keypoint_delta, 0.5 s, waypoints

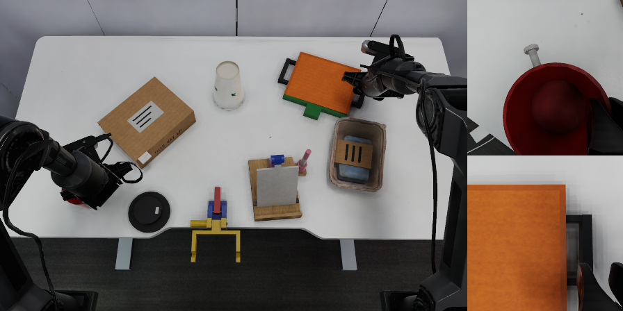R 332 794 515, 15 91 40, 93 0 -37, 21. L -314 768 269, -35 86 36, 85 13 51, 6. Camera 857, -1 92 39, 100 1 0

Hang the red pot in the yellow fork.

R500500500504500499496500502 L528464491526493523532494542
